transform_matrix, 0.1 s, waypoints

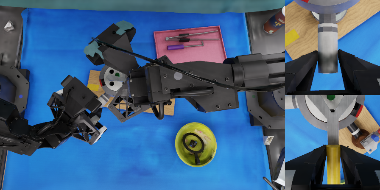R -24 8 225, 20 16 -97, 69 -72 2, 15. L -51 122 131, 43 -36 -83, -65 -76 -1, 24. Camera -129 7 668, 21 -3 -98, 1 -100 3
right matrix: 0.695 0.692 0.196 -0.024 0.675 -0.721 0.157 0.008 0.250 0.024 -0.968 0.225; gripper: 0.015
left matrix: 0.622 -0.652 0.434 -0.051 -0.544 -0.759 -0.359 0.122 0.564 -0.013 -0.826 0.131; gripper: 0.024

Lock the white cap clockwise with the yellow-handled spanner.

right matrix: 0.696 0.691 0.197 -0.015 0.673 -0.723 0.159 0.017 0.252 0.022 -0.967 0.227; gripper: 0.000
left matrix: 0.621 -0.652 0.435 -0.051 -0.545 -0.758 -0.359 0.123 0.564 -0.014 -0.826 0.130; gripper: 0.036
